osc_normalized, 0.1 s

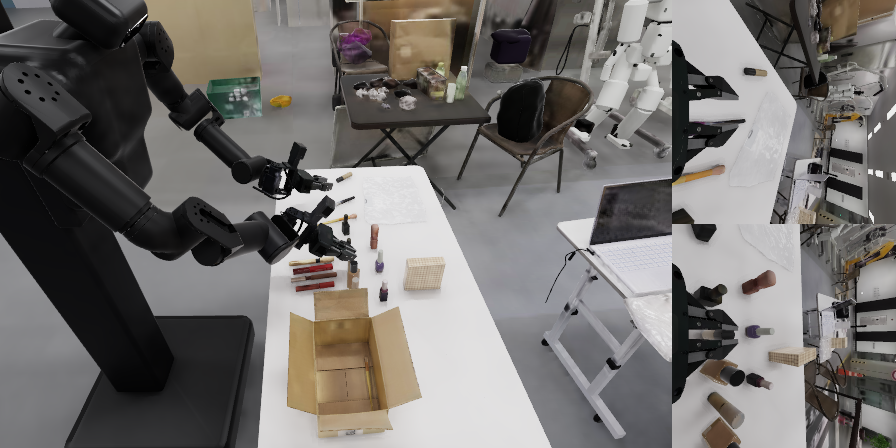R 536 9 74, 84 -1 -54, -1 -100 1, 12. L 463 350 84, 81 42 -40, 48 -87 5, 33. Camera 492 -793 860, 0 77 -64, 100 -1 0

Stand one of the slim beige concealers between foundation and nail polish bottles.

[0.000, 0.000, 0.000, 0.000, 0.000, 0.000, 1.00, 0.026, 0.087, -0.010, -0.017, 0.029, 0.040, 0.38]
